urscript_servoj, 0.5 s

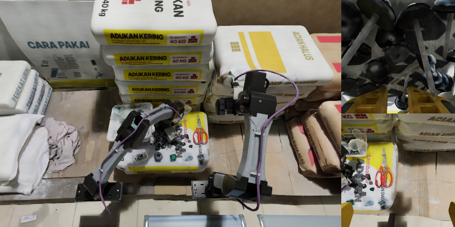R joints -13 76 97 -83 -5 -11, 273 -316 381, 47 -2 -88, 0 -100 2, 93. L joints -45 150 118 -71 -9 94, 332 -15 17, -4 27 -96, -65 73 23, 16. Camera -113 -43 1036, 48 -3 -88, -2 -100 2
servoj([-0.2187, 1.3281, 1.6927, -1.4487, -0.0846, -0.2007]) # right
rq_move(0) # right
servoj([-0.7793, 2.6135, 2.0566, -1.2326, -0.1641, 1.6383]) # left
rq_move(211) # left

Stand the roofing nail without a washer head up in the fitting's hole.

servoj([-0.7742, 2.6355, 2.0160, -1.1986, -0.1625, 1.6531]) # left
rq_move(237) # left
